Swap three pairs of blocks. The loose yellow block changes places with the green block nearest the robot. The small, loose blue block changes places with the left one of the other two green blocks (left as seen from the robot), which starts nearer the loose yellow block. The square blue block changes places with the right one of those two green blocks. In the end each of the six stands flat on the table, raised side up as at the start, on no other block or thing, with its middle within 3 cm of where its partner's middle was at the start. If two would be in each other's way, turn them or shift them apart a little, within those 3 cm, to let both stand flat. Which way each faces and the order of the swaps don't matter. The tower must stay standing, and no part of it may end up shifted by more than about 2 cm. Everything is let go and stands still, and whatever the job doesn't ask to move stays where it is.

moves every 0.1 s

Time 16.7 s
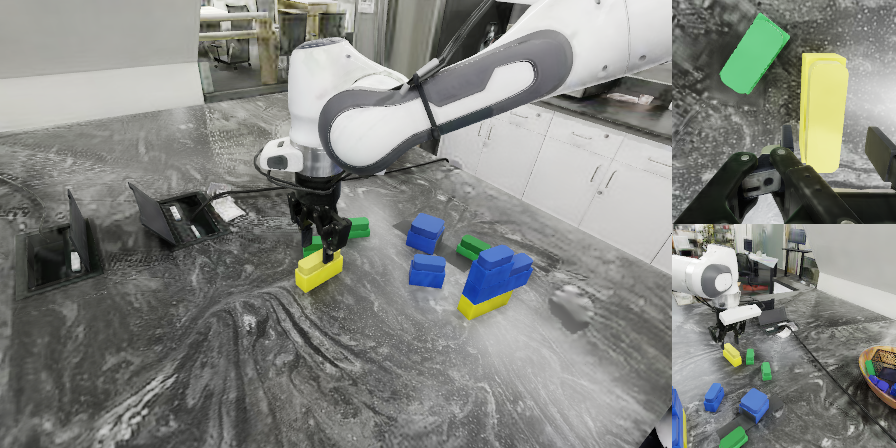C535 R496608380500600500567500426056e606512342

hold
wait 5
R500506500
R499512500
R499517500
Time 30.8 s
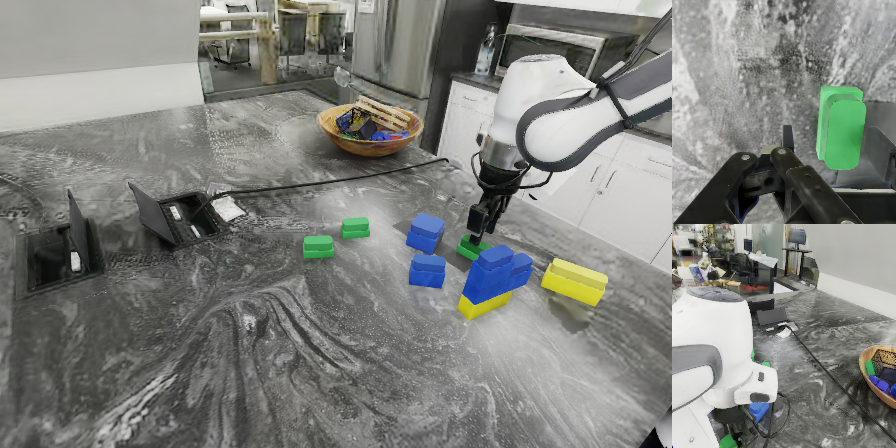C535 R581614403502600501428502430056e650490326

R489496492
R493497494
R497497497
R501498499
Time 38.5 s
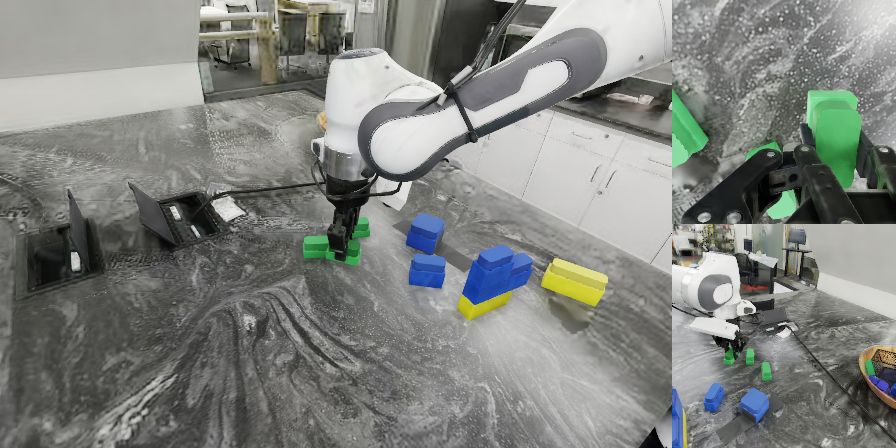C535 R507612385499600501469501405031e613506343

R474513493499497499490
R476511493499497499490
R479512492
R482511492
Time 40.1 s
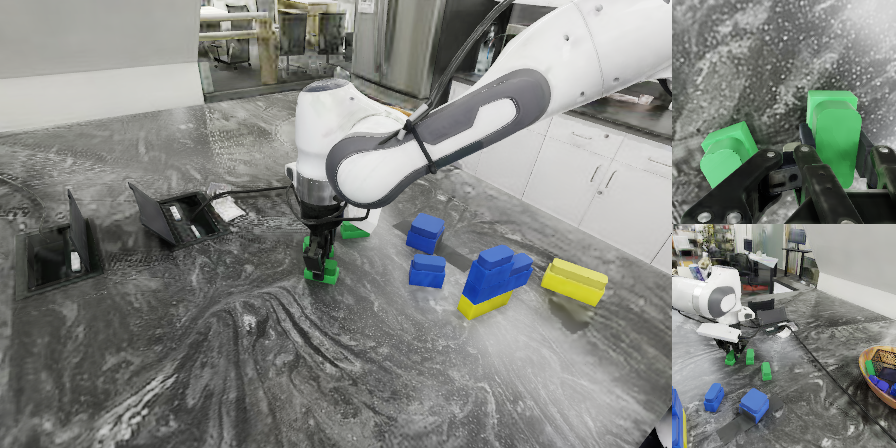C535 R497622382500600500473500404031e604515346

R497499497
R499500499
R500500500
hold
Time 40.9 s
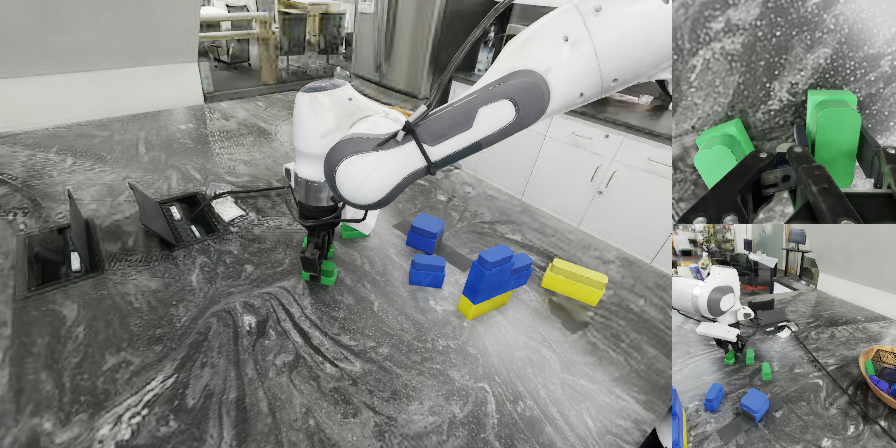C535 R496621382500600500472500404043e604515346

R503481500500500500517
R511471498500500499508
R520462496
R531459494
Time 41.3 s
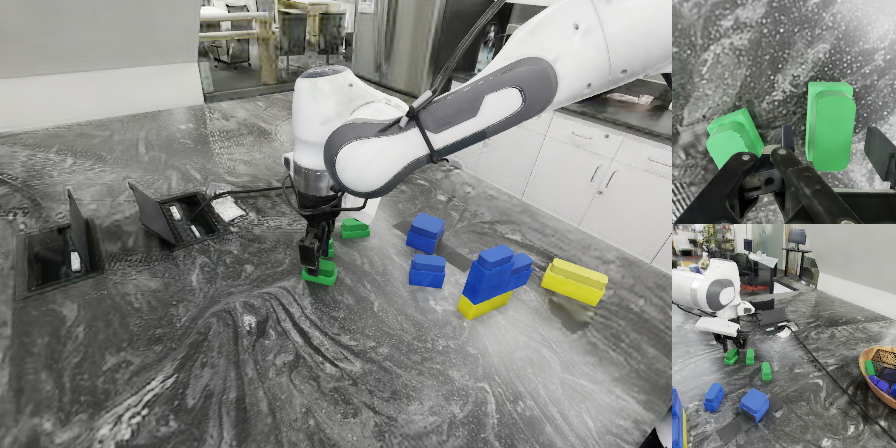C535 R496615382500600501472501404056e606513345

R540460492499498499500
R550468490499497499500
R556475487498496499500
R560481486498495500500
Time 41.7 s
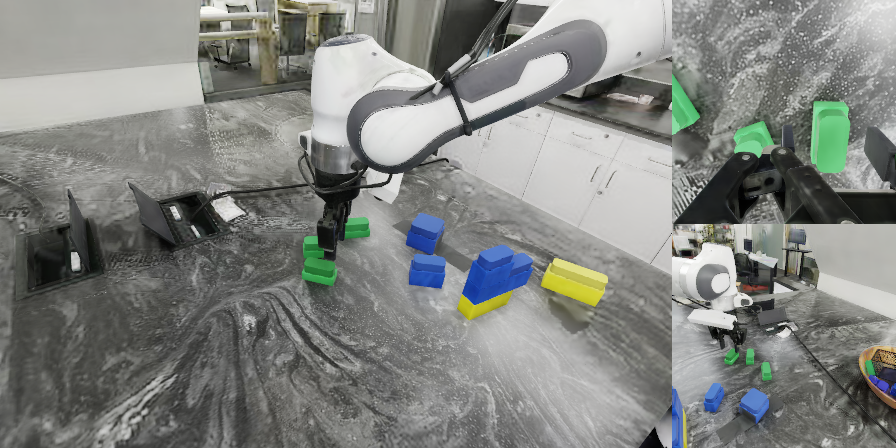C535 R505606382501600502473502404056e614506342

R561483486497494500500
R561486488498494501500
R560487490498494502500
R559490492498495502500
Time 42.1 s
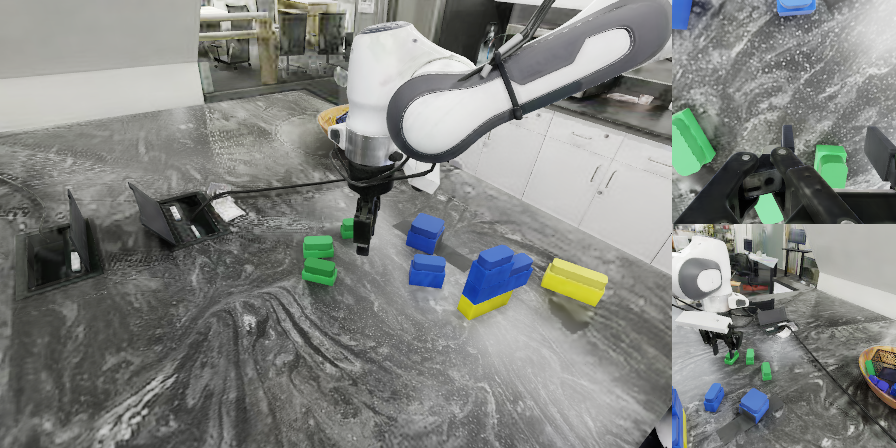C535 R519602381503600502477502403056e624499337

R559492493498495503500
R558495494499495503500
R557497495499494503500
R544498494499496503500
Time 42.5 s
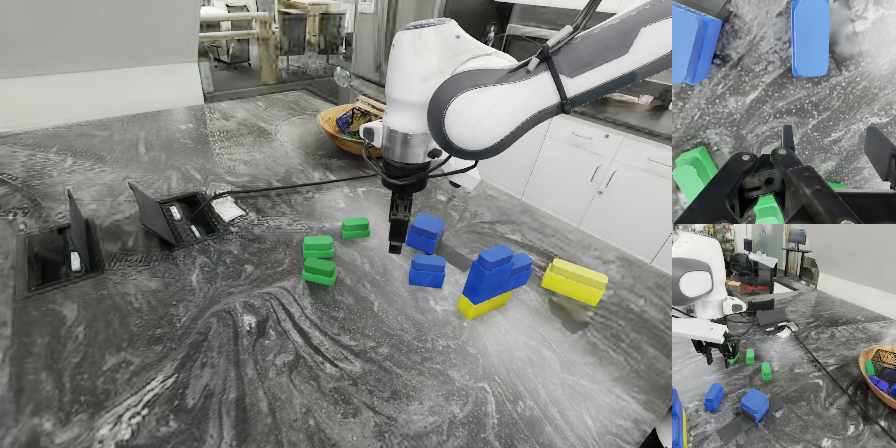C535 R533601381503600501480502402056e633494332

R540502495499496503500
R535504495499497504500
R532506496498497504500
R529507497498497504500
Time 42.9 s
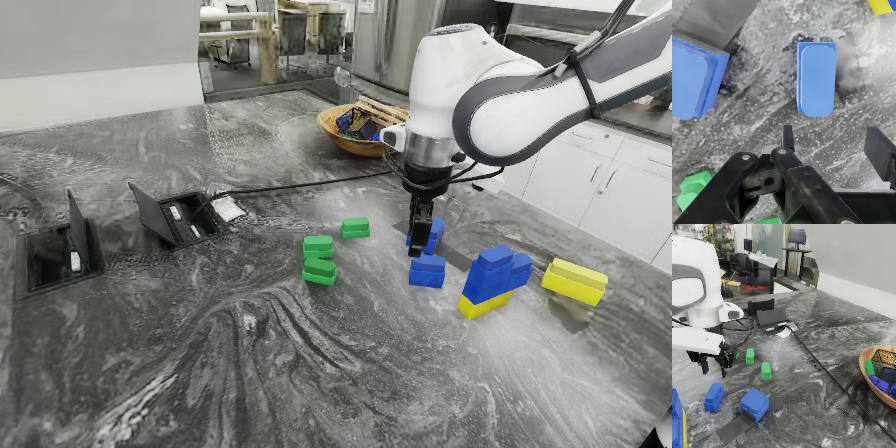C535 R541603381503600501482502402056e638492329

R525507498499498503500
R521507498499498503500
R516504497499498503500
R514504497499498504500
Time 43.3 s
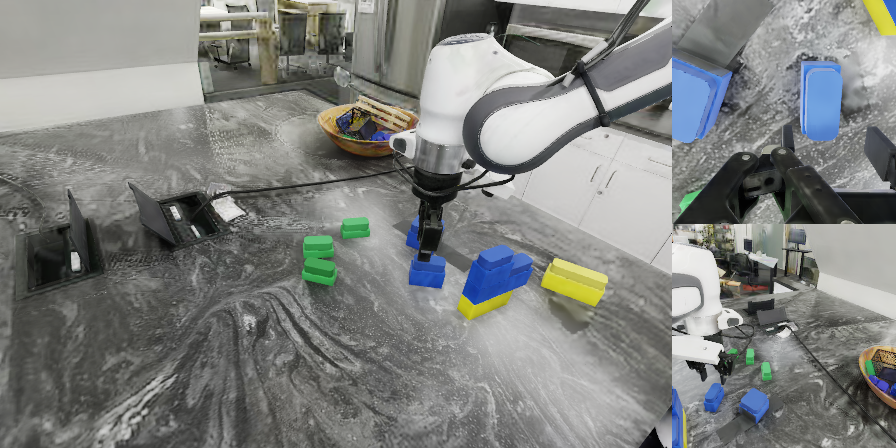C535 R545605381503600501483502401056e639491328

R513504498499498504500
R513506498499499504500
R513506498499499503500
R512505498499499503500
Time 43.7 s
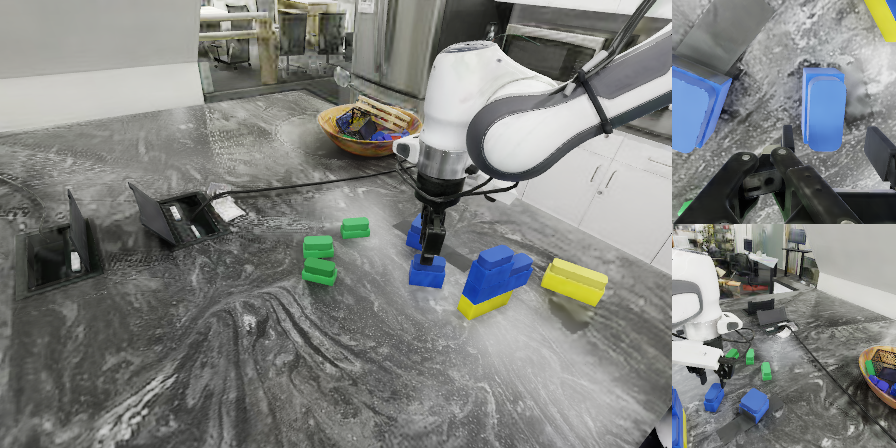C535 R546608381503600501483502401056e640491328

R510503498499499503500
R509500498499499503500
R508499499499499503500
R508498499499499503500
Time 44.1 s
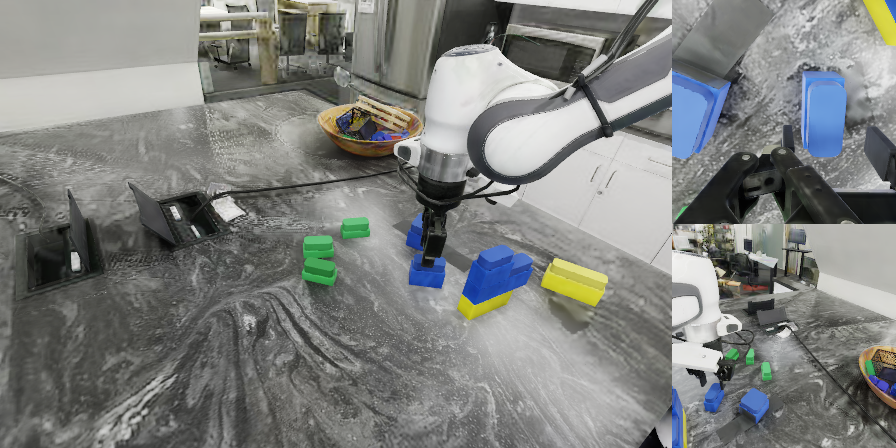C535 R547608381503600501483502401056e640491328

R508498499499499503500
R507498498499499503500
R506498498
R503499498
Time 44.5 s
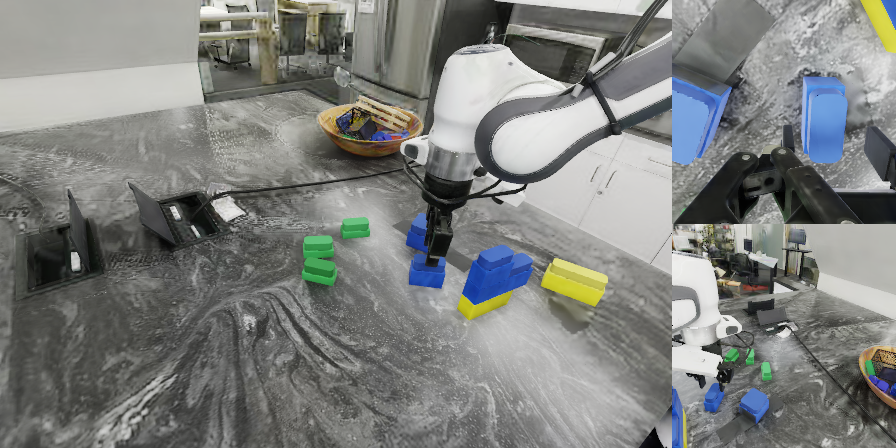C535 R548608381500600500484501401056e642491327

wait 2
R498501500
R498501500
R498501500
R498501500
R498501500
R498501500
R498501500
R498501500
R498507501
R498513501
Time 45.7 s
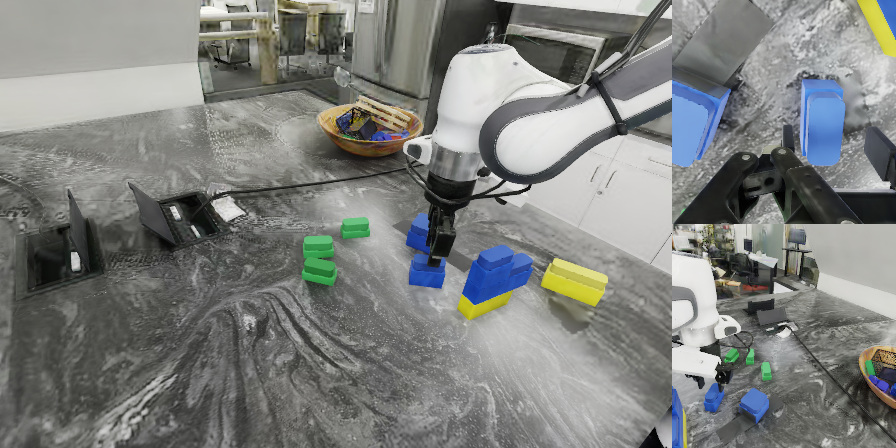C535 R549608381500600501484500401056e642491326

R498517501
R499519501
R500518500
R500515501
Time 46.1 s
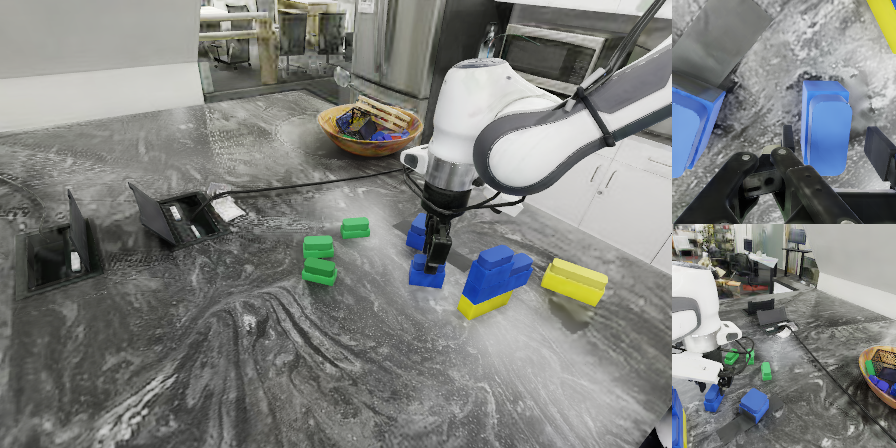C535 R548613381500600500484500401056e640491328

R501513501
R501512501
R501511501
R501510501
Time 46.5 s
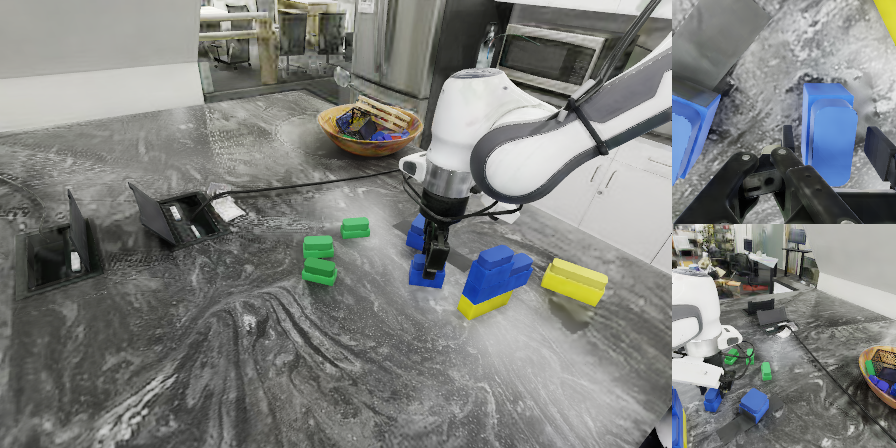C535 R548616381500600499484499401056e639492329

R501507501
R502504501
R502502501
R502502501
R502502501
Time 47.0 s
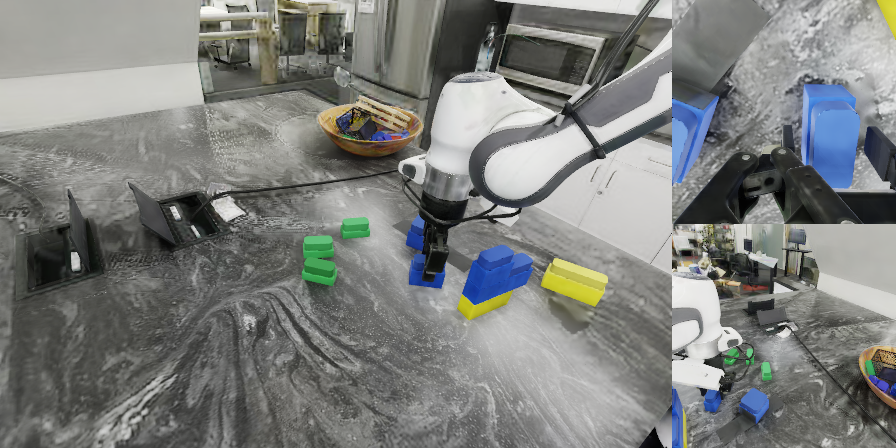C535 R548617380499600499484499401056e638492330

R502501501
hold
hold
hold
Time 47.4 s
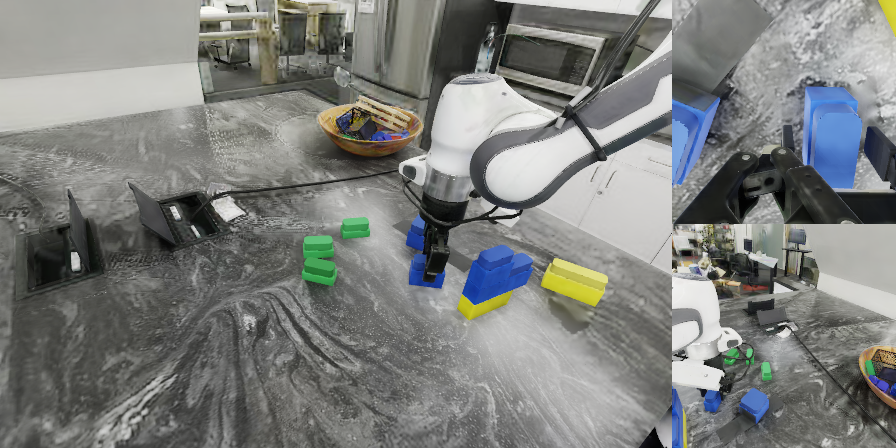C535 R548617381500600500485500401056e638492330

hold
hold
R500500500500500500460
R500501500500500500460
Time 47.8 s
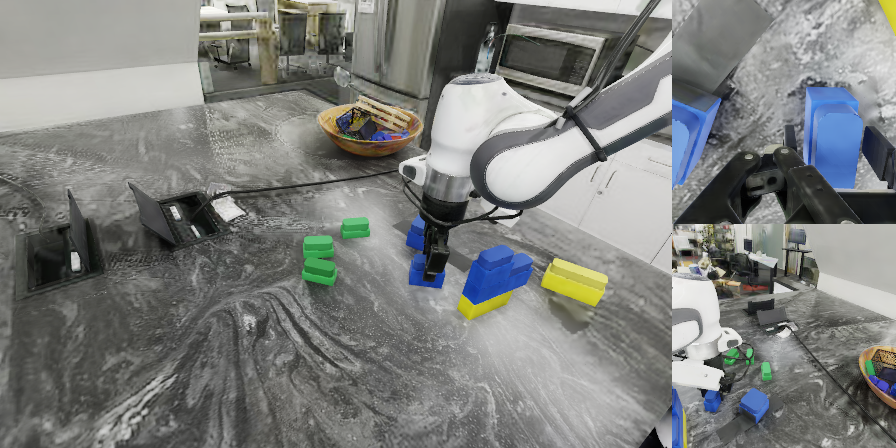C535 R549617381500600500485500401048e638492330

R500500500500500500460
R500500500500500500460
R498491501500500500468
R496483501500500500469
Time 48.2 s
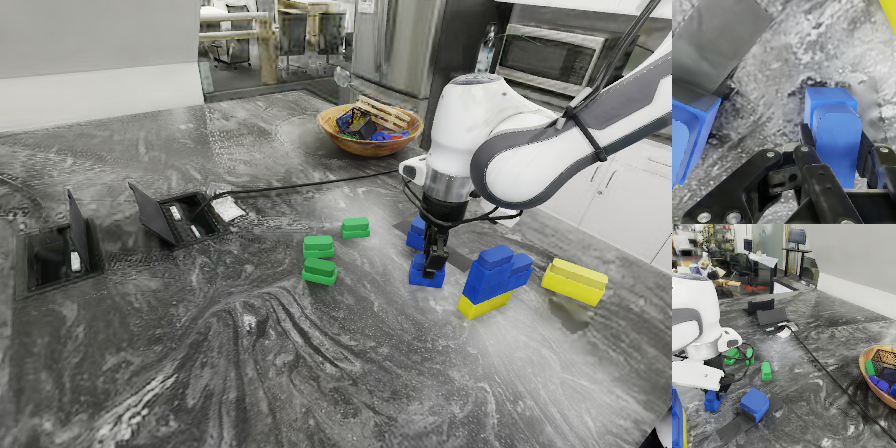C535 R548617381500600500485500401031e638492330

R486475505500500500469
R477469507500500500469
R468470510
R462475511
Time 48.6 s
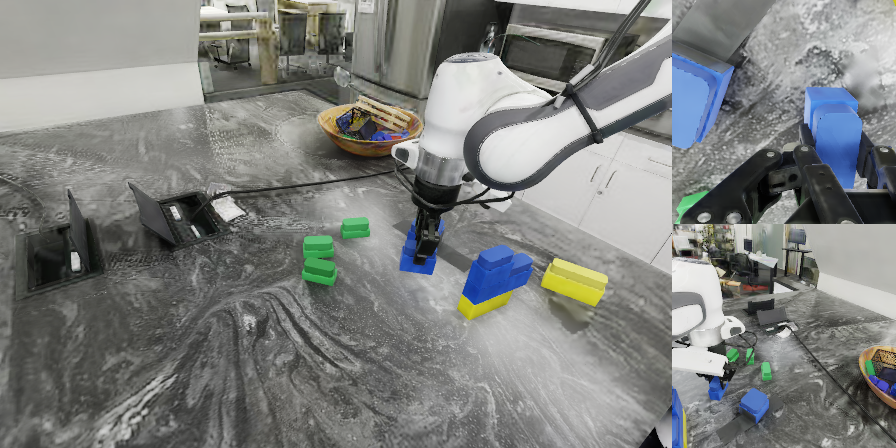C535 R542610384498600502485502401031e638492330

R457487513498500497490
R454498514497500497490
R464504511497500497490
R467511511497500497490
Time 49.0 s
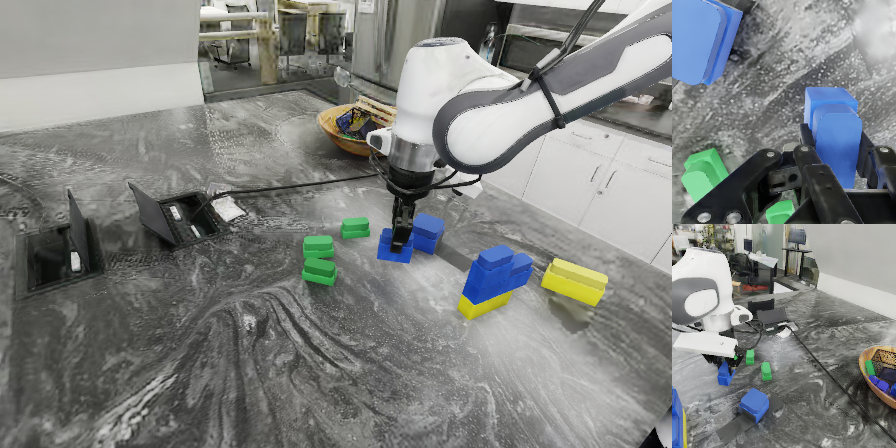C535 R532607387498600502484502401031e631495335

R471513510498500497490
R474511508498500497490
R478511506498500497490
R482511505498500497490
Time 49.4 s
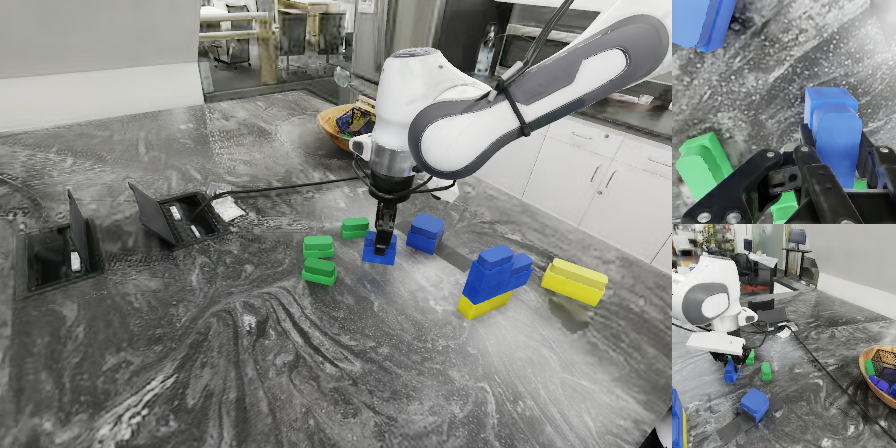C535 R525611390498600502484502401031e626498339

R486511504498499498490
R490507502498499498490
R493507501
R494506501
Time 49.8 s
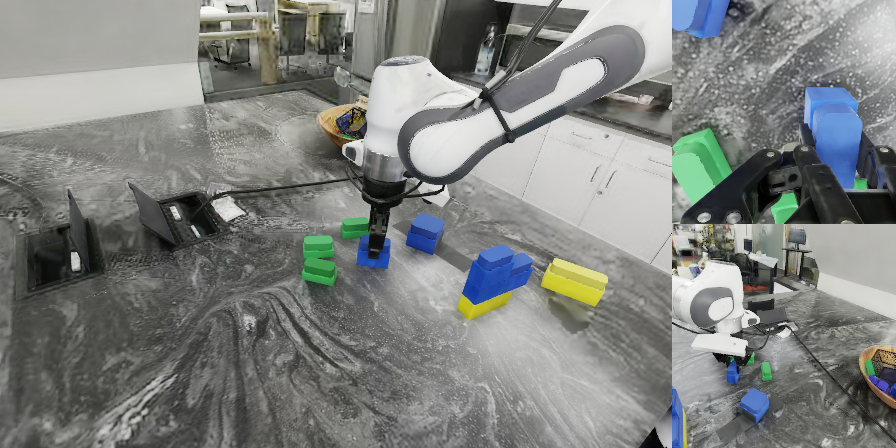C535 R523614390499600501484501401031e623500341

R494507501
R494508501
R494509501
R493507501
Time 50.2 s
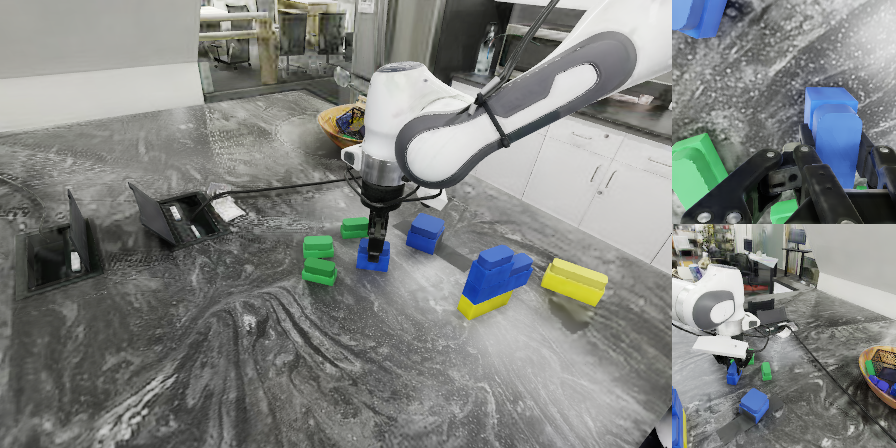C535 R523617390500600501485501401031e622501342

R493504501
R493501501
R494500501
R494500501
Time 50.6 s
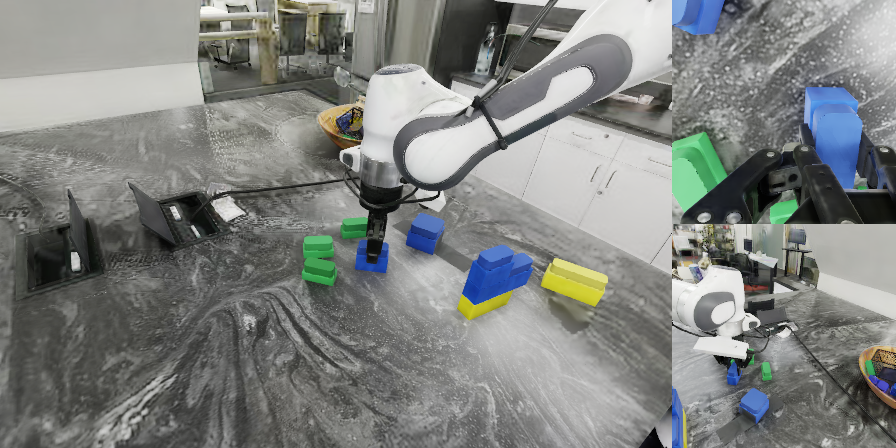C535 R523617390500600501485501401031e621501343

R496501501
R497501500
hold
hold
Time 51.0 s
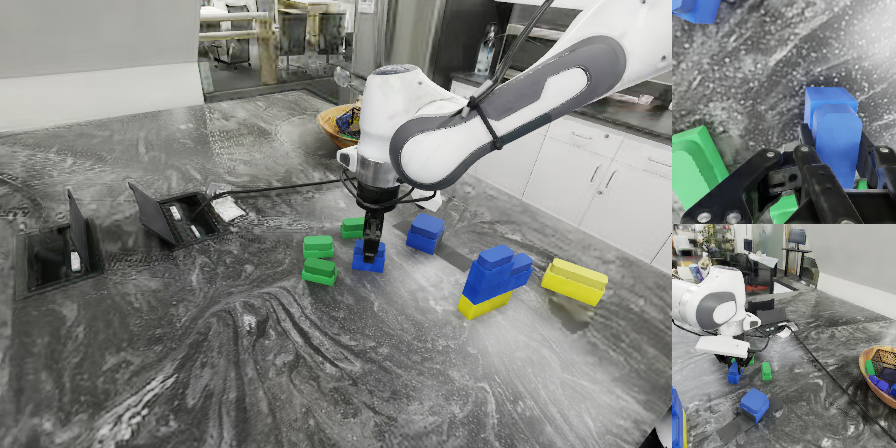C535 R521617391499600501485500401031e620502343

R502500499
R503500499
R503500499
R502500499
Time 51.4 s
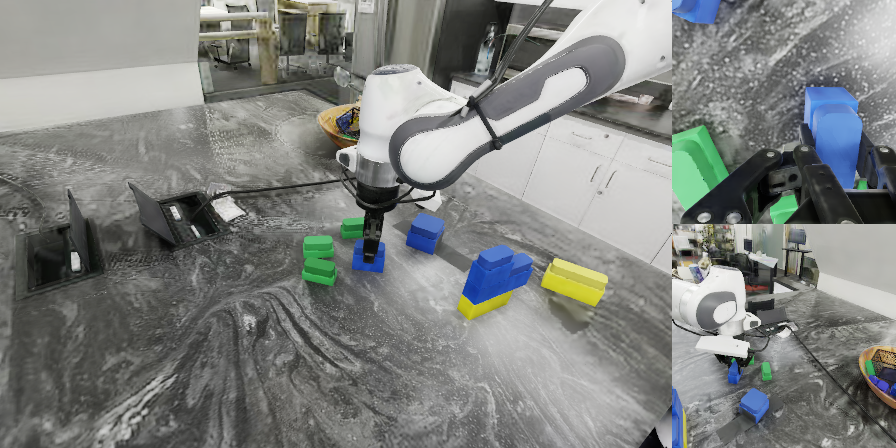C535 R521617391499600500485500401031e620502343

R502500499
hold
hold
hold
R501498500500500500525
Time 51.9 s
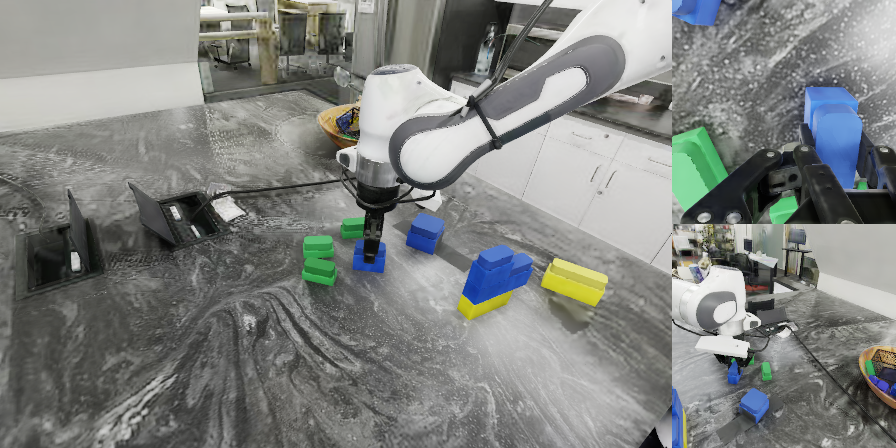C535 R521617391500600500485500401031e620502343

R501497500500500500525
R500489500500500500525
R498481500500500500517
R489470501500498500508
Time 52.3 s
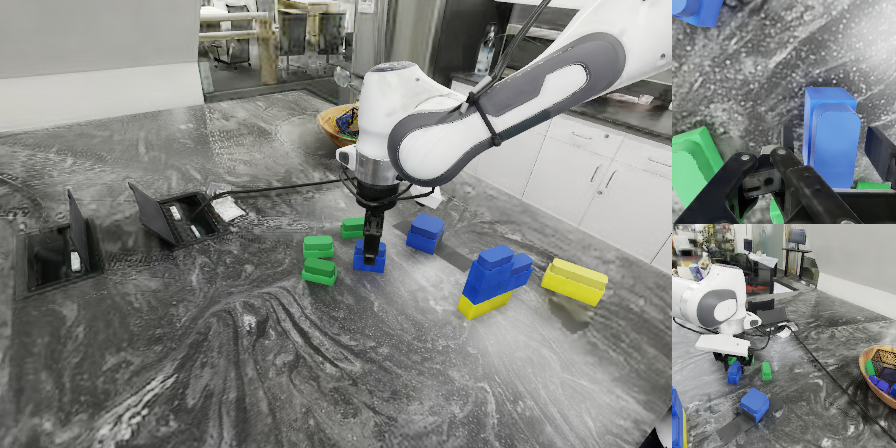C535 R521616391501600500485500401056e620502343

R482462502500496501500
R473463504500492501500
R466468507500488501500
R461481513500486501500
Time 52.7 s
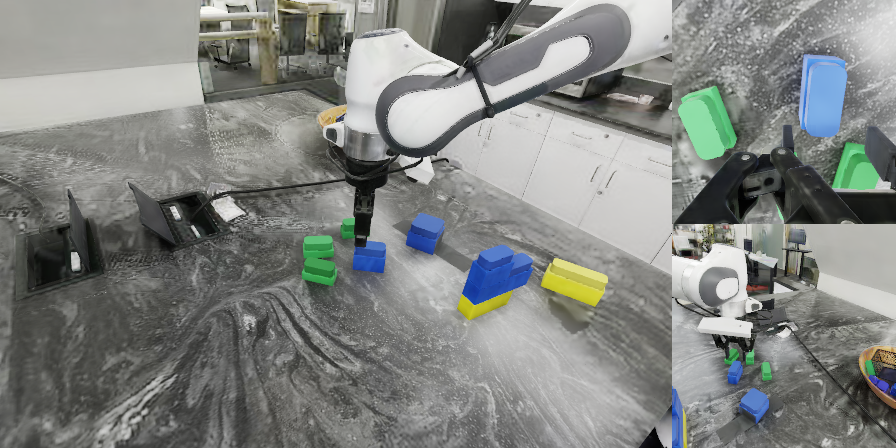C535 R515605391501600500491500400056e619503343

R457495519500485501500
R466504517499489501500
R468512517499490501500
R472513516499490500500
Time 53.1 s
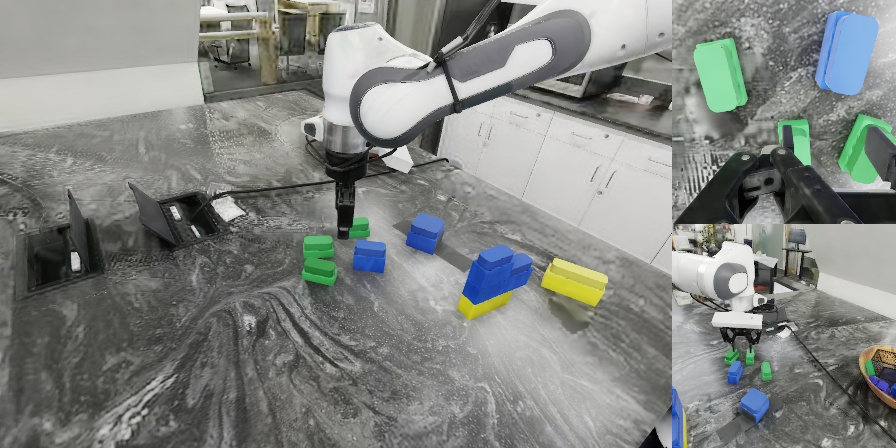C535 R507605396501600501501500400056e613508347

R475511514500490501500
R477510511500492501500
R480510509500493501500
R483509507499494501500
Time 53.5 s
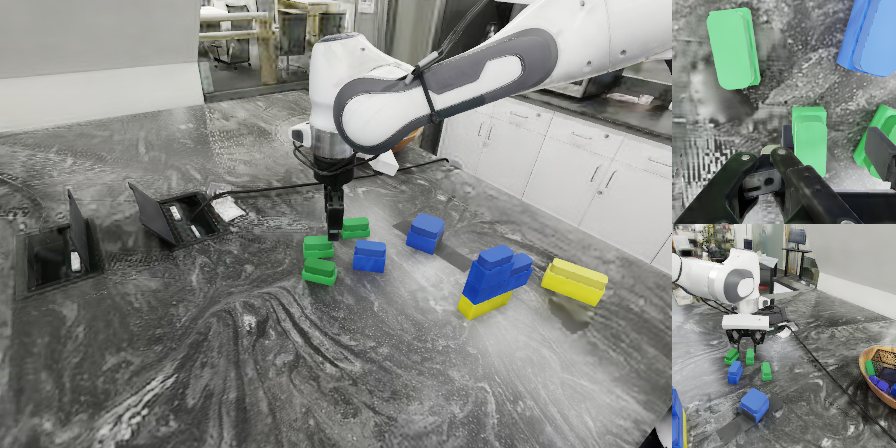C535 R502609399501600501507501400056e608513350

R487506506499495501500
R489505505499497501500
R491505504500497501500
R492506503
